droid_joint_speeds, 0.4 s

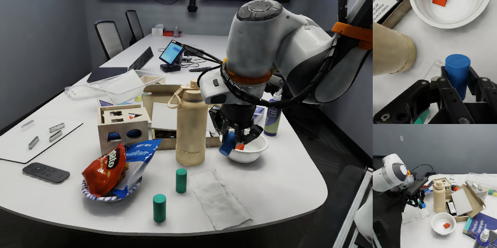R joints -16 -14 33 -166 -40 159 -44, 368 61 133, 24 -30 -92, -97 -14 -21, 30. Camera 71 569 457, 60 -67 -44, -73 -68 3

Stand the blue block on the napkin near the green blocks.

[-0.05, 0.31, 0.58, 0.26, -0.65, -0.53, 0.69, 1.00]
